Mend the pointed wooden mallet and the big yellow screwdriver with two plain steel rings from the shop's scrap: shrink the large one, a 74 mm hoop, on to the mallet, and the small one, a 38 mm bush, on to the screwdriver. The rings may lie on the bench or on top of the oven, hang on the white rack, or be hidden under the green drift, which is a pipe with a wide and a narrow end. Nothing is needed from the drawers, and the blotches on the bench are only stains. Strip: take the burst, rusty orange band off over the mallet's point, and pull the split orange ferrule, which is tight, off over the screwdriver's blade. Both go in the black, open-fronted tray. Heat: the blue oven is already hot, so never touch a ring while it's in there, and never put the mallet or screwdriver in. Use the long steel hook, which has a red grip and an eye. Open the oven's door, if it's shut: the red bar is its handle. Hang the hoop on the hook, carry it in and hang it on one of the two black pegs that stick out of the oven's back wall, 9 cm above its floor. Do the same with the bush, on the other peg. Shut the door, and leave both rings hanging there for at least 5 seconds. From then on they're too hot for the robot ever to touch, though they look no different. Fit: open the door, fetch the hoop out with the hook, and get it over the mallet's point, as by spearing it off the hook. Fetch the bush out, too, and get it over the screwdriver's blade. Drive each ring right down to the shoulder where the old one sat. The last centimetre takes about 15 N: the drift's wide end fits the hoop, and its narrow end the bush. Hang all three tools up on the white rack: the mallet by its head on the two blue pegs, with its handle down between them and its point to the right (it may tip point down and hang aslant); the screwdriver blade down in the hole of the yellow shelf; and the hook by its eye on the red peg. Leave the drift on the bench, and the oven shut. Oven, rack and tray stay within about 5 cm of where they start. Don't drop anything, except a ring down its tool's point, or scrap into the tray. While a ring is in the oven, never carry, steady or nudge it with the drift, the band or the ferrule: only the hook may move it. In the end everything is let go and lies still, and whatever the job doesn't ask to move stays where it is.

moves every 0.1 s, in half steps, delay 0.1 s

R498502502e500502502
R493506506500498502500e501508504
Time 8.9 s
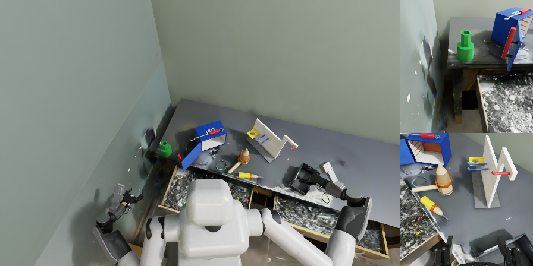C556 R633774366457559568585501553070e617741254 L398804353529558576594497466071e431776240

R486514511502496502500e502516510
R477522519503492503500e505522515
R467526527505490503500e507528521
R458530535505488503500e508534527
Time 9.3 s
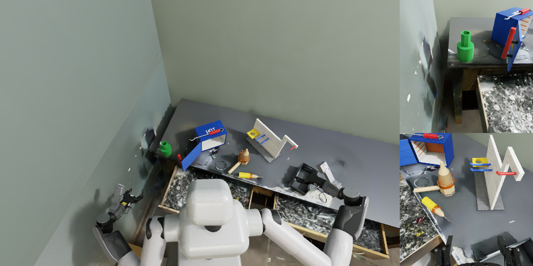C556 R630777368453557567583502556070e618744256 L398804353529558576594497466071e431776240

R449532541507484505500e507540535
R441530549509480504500e509542541
R434530553509480502500e508544547
R424526557510476500500e509542553
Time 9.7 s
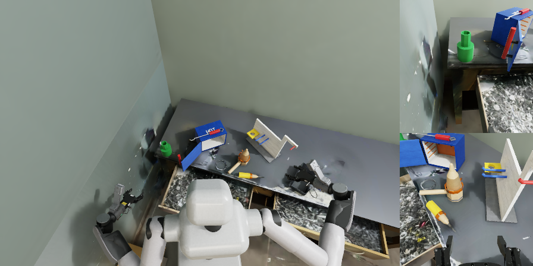C556 R620785376445554564576502565070e619751262 L398804353529558576594497466071e431776240

R417522561510474500500e509540560
R413518563512472498500e510536567
R409512562513470495500e509532572
R407508563514468491500e508526576
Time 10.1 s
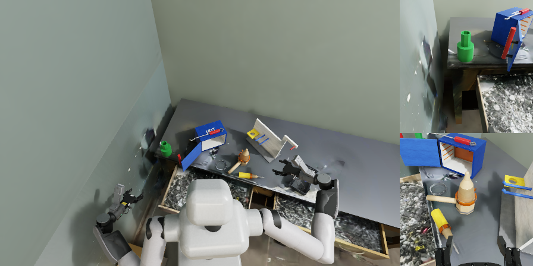C556 R603791387434550556563496577070e620759274 L398804353529558576594497466071e431776240

R407502561514466489500e509520580
R410498558515466485500e507510582
R415494553517466482500e506502578
R424490549516466480500e506494578
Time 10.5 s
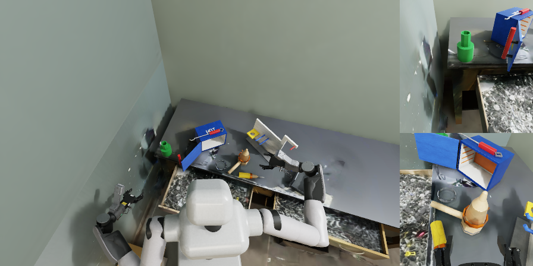C556 R584793398427552544542483589070e622763289 L398804353529558576594497466071e431776240

R434490545517468476500e508486576
R446488542519470472500e507478570
R459488537518472470500e508472566
R473486534516474470500e507466560
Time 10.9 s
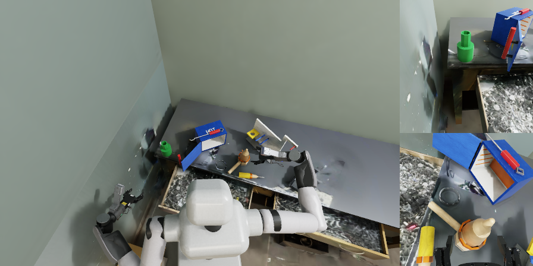C556 R572793405429561534517468593070e623760303 L398804353529558576594497466071e431776240

R485486534516476470500e507460554
R498488531516478468500e508458547
R512488528515480466500e506456540
R522486528516482468500e507456531
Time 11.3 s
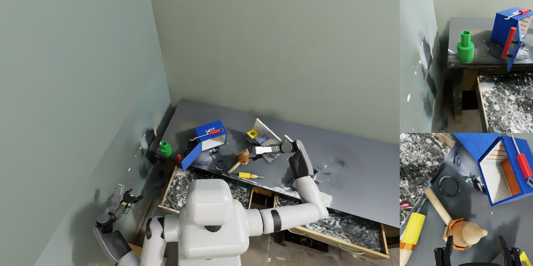C556 R569793411438573529492457590070e624753313 L398804353529558576594497466071e431776240

R532484524514486468500e507456525
R539484522512490469500e506456519
R541484520510490471500e507458515
R545484519509492474500e506462511
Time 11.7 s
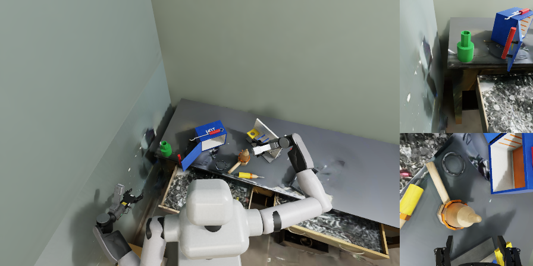C556 R575791415452583530473454585070e626745318 L398804353529558576594497466071e431776240

R548484516509494476500e505466505
R548484512508496480500e506472501
R543486509506498482500e504476499
R539488508505498485500e504478499
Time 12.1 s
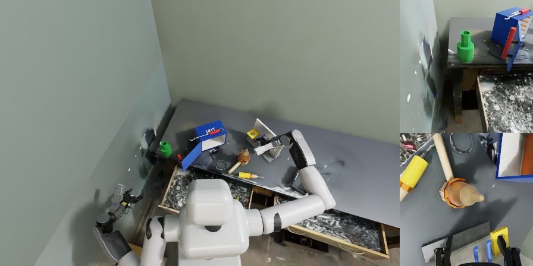C556 R584789418465588532462455581070e627739319 L398804353529558576594497466071e431776240

R530490506504498489500e504482499
R524492505502500491500e502488498
R517494503e502494498
R508496500e502496498
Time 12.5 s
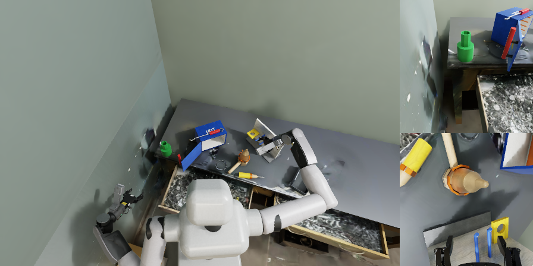C556 R588788419471590534458456579070e627736319 L398804353529558576594497466071e431776240

R506498499
R504500499
hold
hold
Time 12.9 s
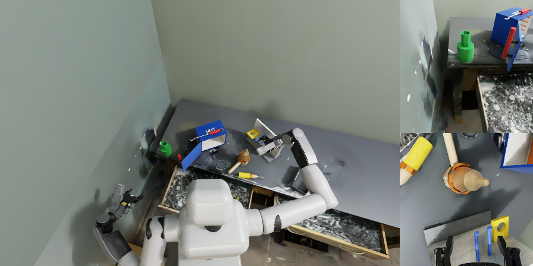C556 R589788419471590534458457579070e627735320 L398804353529558576594497466071e431776240

R498504502502496498500e499500504
R484516512503486495500e492506518
R461534520502470491500e484510538
R436550528503456485500e472514561
R423556531504446481500e462512573
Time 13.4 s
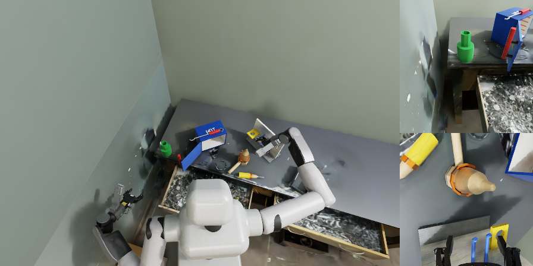C556 R586793421472591531444458571070e625736324 L398804353529558576594497466071e431776240

R414558526501436477500e454506581
R417556522500432471500e444500585
R426548518499430467500e440492582
R439540513497430466500e436486575
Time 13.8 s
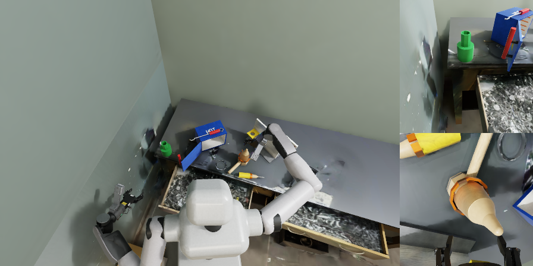C556 R572805425478596520411472537070e616737339 L398804353529558576594497466071e431776240

R455528511497438466500e438480566
R469516509495448468500e446478552
R483506508497460474500e455482540
R490500508499476484500e472488522
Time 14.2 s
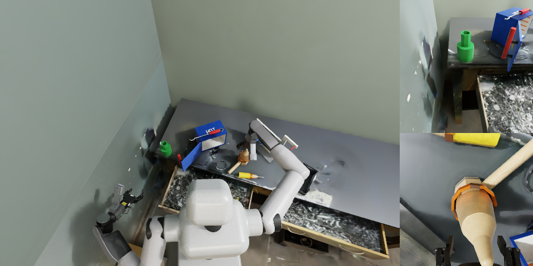C556 R565811427495599511400495497070e605734351 L398804353529558576594497466071e431776240

R493498504499492494500e488494511
R494498501
hold
R496500501
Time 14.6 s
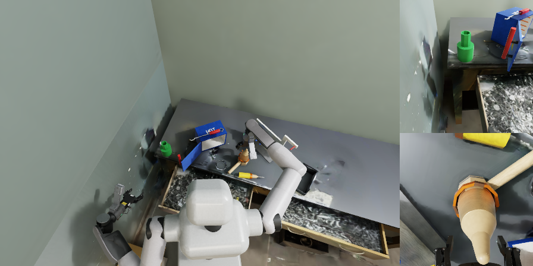C556 R564811427499600510400500491070e602733353 L398804353529558576594497466071e431776240

R496500501
hold
hold
hold
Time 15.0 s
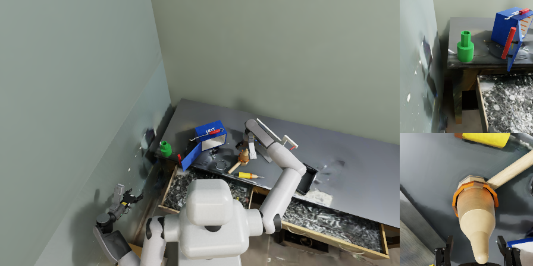C556 R564811427499600510400500490070e602733353 L398804353529558576594497466071e431776240

hold
R498512502500498500460
R499524504500498500460
R496532501500498502471
R496532499500500502490e495500503
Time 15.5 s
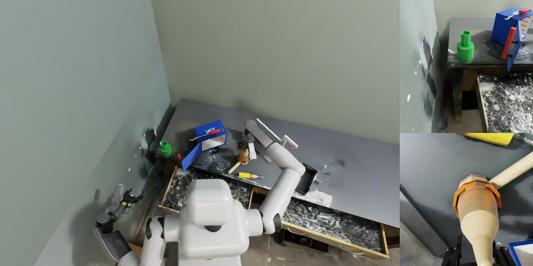C556 R564813428500599510401501490036e601734354 L398804353529558576594497466071e431776240

R496532499e491494506
R502518502
R498518502
R497526505
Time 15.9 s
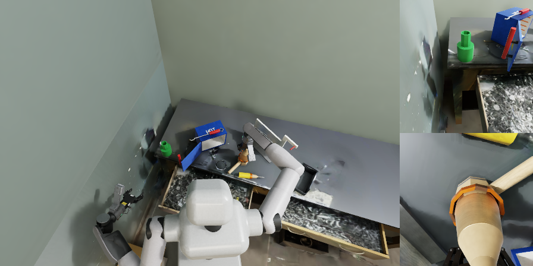C556 R564819428499599511401500490030e600734354 L398804353529558576594497466071e431776240

R496524501
R496510499498498500469e495492505
R496502499500498500469e497486505
R502498502500500500481
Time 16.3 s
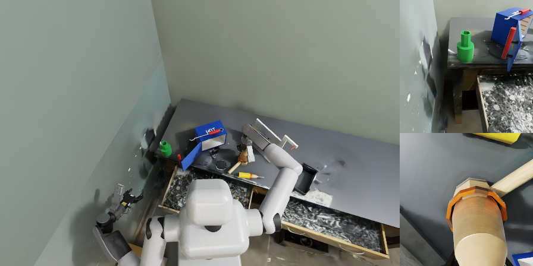C556 R563822429499599510401500489011e599735355 L398804353529558576594497466071e431776240

hold
hold
hold
R498478500
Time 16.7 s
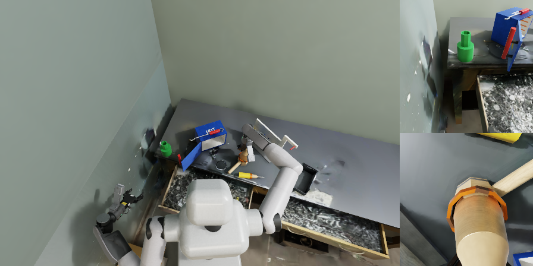C556 R564822429499599510401500489005e599734355 L398804353529558576594497466071e431776240

R498456500
R503428503
R507416503
R509408506
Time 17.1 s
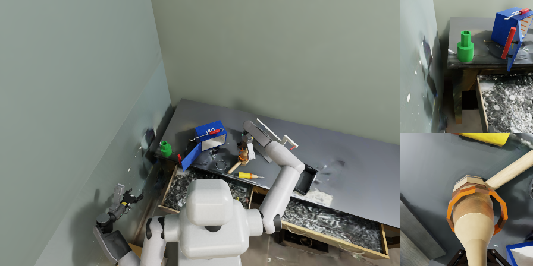C556 R562812428498600509401499489005e600729355 L398804353529558576594497466071e431776240

R509410504e503432493
R509410504e499426494
R509406506
R504440507
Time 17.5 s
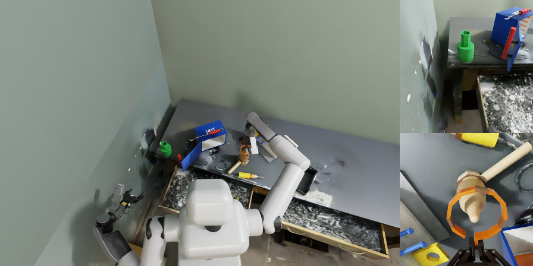C556 R563795428498600509401499489005e600718354 L398804353529558576594497466071e431776240

R502478508
hold
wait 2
R516494509503508503495e507498494
R558478535511528514495e528496478
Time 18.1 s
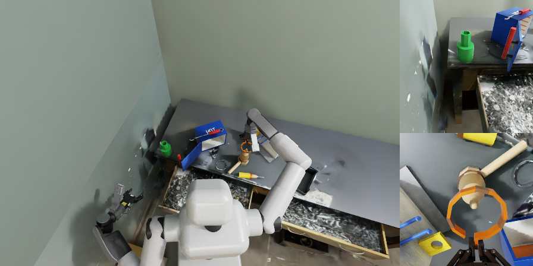C556 R563790429498599510401499490005e601713353 L398804353529558576594497466071e431776240

R622450566522554528495e554494456
R690426587535574538495e572494436
R739406588546584541495e579498420
R769398566551582540495e576504414
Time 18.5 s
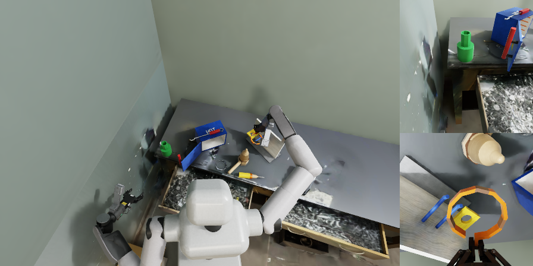C556 R588779443485594532406476525005e610713345 L398804353529558576594497466071e431776240

R773404534552574534495e566510416
R736424503542560524495e549512430
R653454490526536515495e527510455
R566480492511514506495e512506481
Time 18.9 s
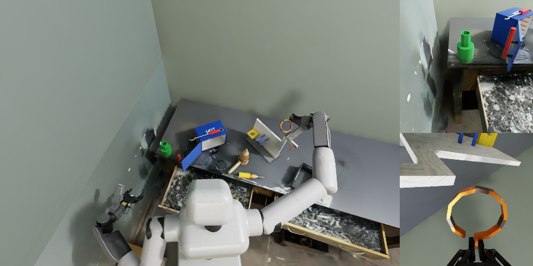C556 R636762450490574566433446551005e621714331 L398804353529558576594497466071e431776240

R518496496
hold
hold
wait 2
R523538473489506498495e506506491
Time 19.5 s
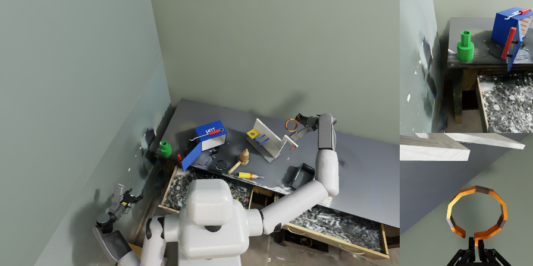C556 R641760449491572568435443551005e622715329 L398804353529558576594497466071e431776240

R573630401463514489495e517520474
R626724304430522480495e527536453
R589658352450516486495e520526467
R581650323447516489495e518526461
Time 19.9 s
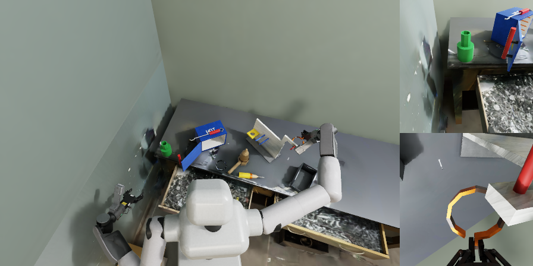C556 R656787427504589545438467571005e625719323 L398804353529558576594497466071e431776240

R582656278436516485495e519528455
R565614333455512489495e515520464
R528556408477506497495e506510480
R508522461489502498495e503504493
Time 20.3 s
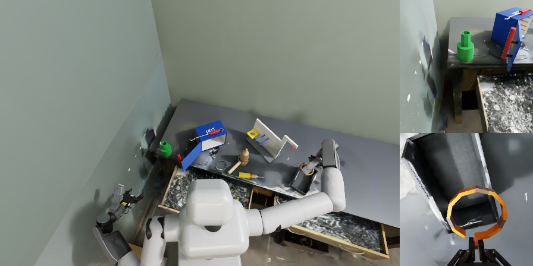C556 R669810394514598513443497582005e628723317 L398804353529558576594497466071e431776240

R507512476494502499495
R499502496
hold
hold
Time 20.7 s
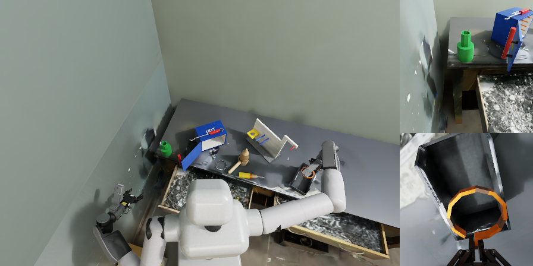C556 R670812390514598510444500583005e629723316 L398804353529558576594497466071e431776240

R500510492
R499520488
R499522486
R500514490498500500516
R499504494498500500516
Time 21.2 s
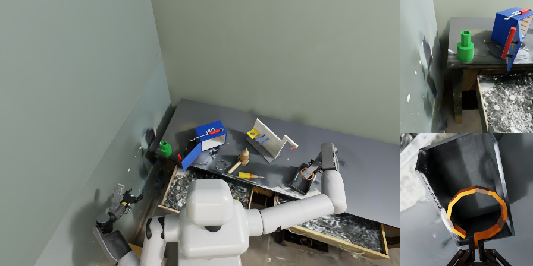C556 R670815389514598510444500583006e629724315 L398804353529558576594497466071e431776240

R502502498500500500513
hold
hold
hold
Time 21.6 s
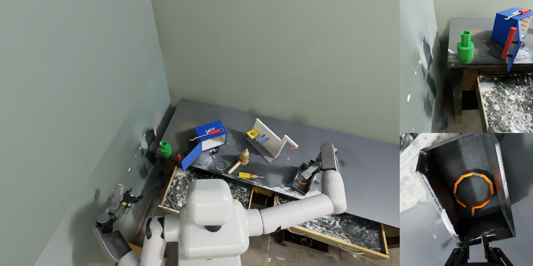C556 R670815389514598510444500583019e629724315 L398804353529558576594497466071e431776240

hold
R500482498
R500464498
R488448501502500502536
R477444497502500502536
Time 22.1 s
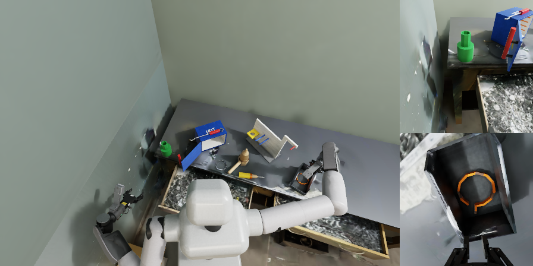C556 R670811387515599508444502583025e629724313 L398804353529558576594497466071e431776240

R482464502504500501524
R491486508504500501507
R500496502
hold
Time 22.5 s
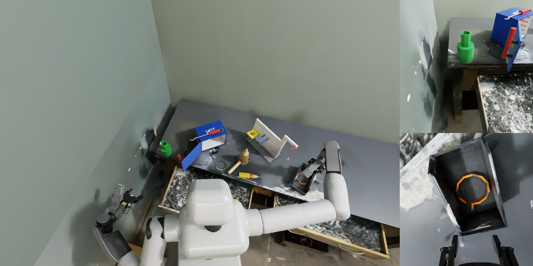C556 R668806387514599509444500583055e630725309 L398804353529558576594497466071e431776240

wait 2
R483502508503502503500e500500500
R439514519505510513500e500500500
R386528522503520526500e502502498
R349536512499526535500e501504496
R337536492493526536500e501504494
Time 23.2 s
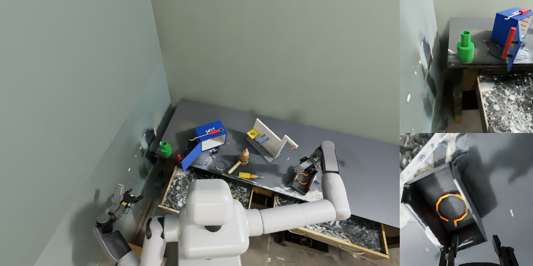C556 R651809391502599512455490589055e630725308 L398804353529558576594497466071e431776240

R356528475488522531500e502502491
R405516477488514521500e501502496
R461506490496504509500e500502500
R491504496
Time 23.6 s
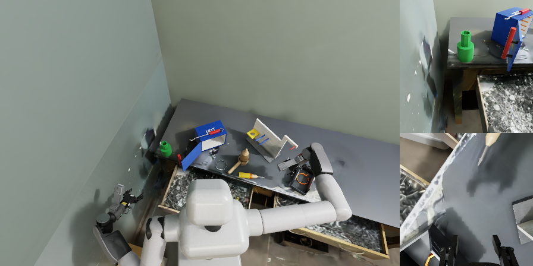C556 R627813388484598507470489595055e631725307 L398804353529558576594497466071e431776240

hold
hold
hold
R486504503499502504500e499498504
R445510510501510512500e498498509
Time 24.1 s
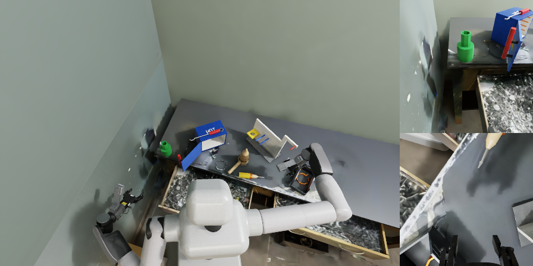C556 R626813388483598507471488595055e631725307 L398804353529558576594497466071e431776240

R397518518498520521500e497498515
R359526511494524530500e496498521
R349532499490528531500e495500524
R354536484483532528500e495502524
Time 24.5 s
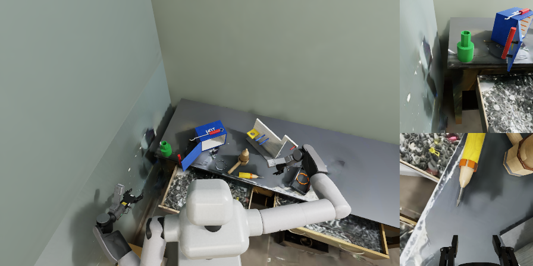C556 R604817391467594510490486599055e630725310 L398804353529558576594497466071e431776240

R369536472478528523500e495504524
R401532466479520517500e496504519
R437522472486512509500e497504513
R473510487495504503500e499500506
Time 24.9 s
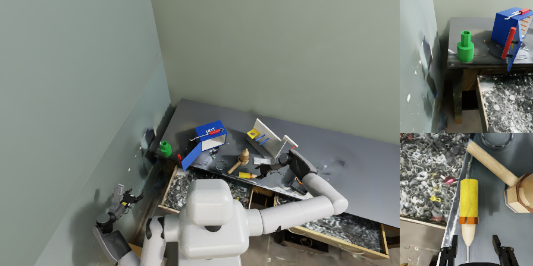C556 R581823386455589506512499599055e629726313 L398804353529558576594497466071e431776240

R489502498
hold
hold
hold
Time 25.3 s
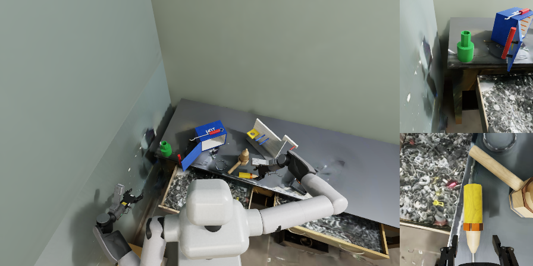C556 R579824385454589506513500599055e629726314 L398804353529558576594497466071e431776240

hold
hold
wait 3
R494510501
R490520500
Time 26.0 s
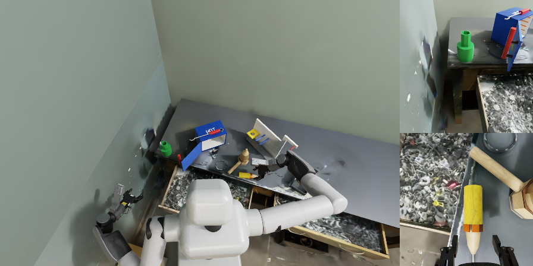C556 R578824386454588506513500599055e629726314 L398804353529558576594497466071e431776240

R489528498
R489530498
R487530499
R491522496
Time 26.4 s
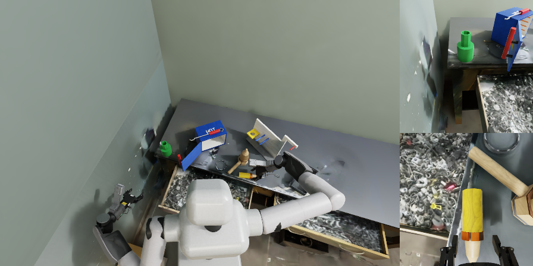C556 R576828386454588506513499599055e628726318 L398804353529558576594497466071e431776240

R491522496
R490526500
R493522497e496514509
R499510496498498500460e500512500
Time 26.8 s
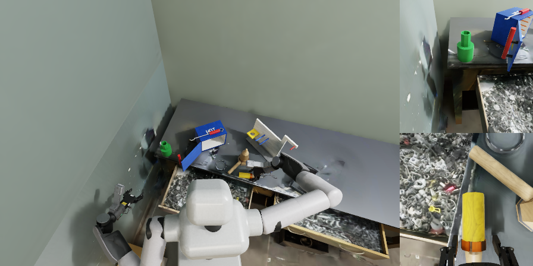C556 R573833386454588506512500599055e627727321 L398804353529558576594497466071e431776240

R502504498498500502460
R508502498500502500460
R508502498500502498461
R506502499500502498461
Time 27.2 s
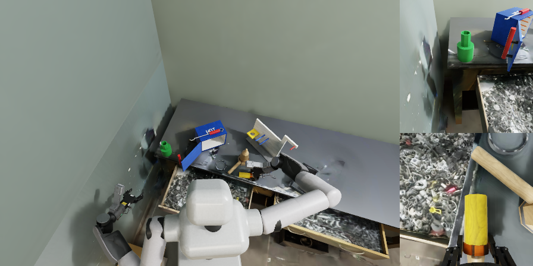C556 R572833386453588505511500599039e627728321 L398804353529558576594497466071e431776240

R506502499500502500461
R506464499
R506426499
R496400511
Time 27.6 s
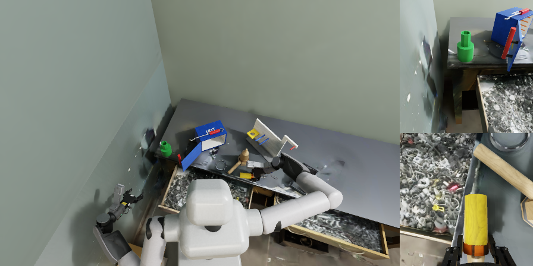C556 R574830384454589504512502599039e628728318 L398804353529558576594497466071e431776240

R494398511
R496436509
R496474509
R498496502
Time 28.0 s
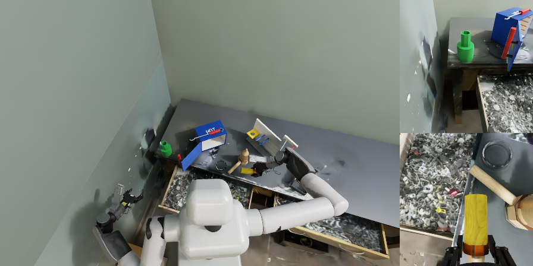C556 R574815386453588506512500599039e630726312 L398804353529558576594497466071e431776240

R498496500
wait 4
R502502502502498498490e500500502
R510508508505498495490e500500500
R517516515512496491490e502502498
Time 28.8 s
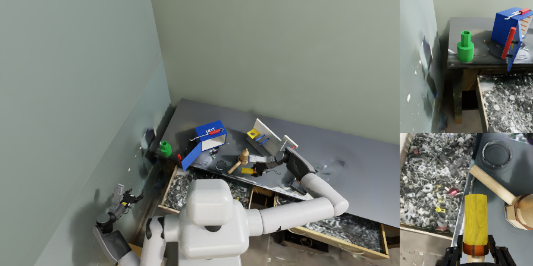C556 R574815386454589506512499599039e630726311 L398804353529558576594497466071e431776240

R527524523519494486490e503504493
R536528525523492483490e502506489
R539526529528488480490e503506487
R540524533532486479490e503506483
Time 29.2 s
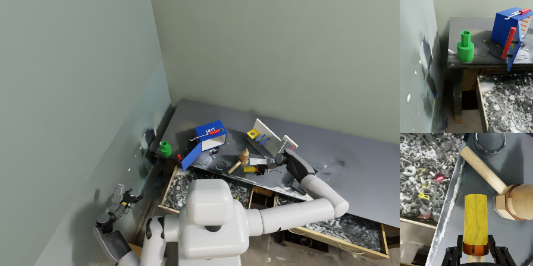C556 R581819392464591518505482598039e630727310 L398804353529558576594497466071e431776240

R536518533536482478490e505506483
R534512534538478478490e504504481
R523504532538474478490e504504481
R514500528539470480490e504504479
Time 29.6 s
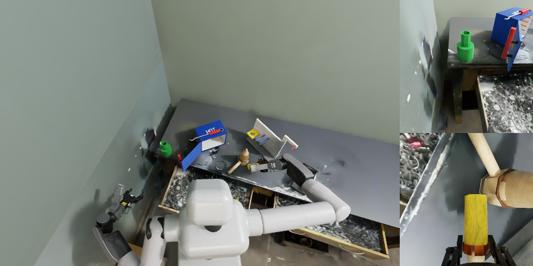C556 R588822401475588540485456589039e631728306 L398804353529558576594497466071e431776240

R500494520537466482490e503502477
R492490510535464482490e503500477
R478486501536460484490e503500475
R469486490532458487490e501498475
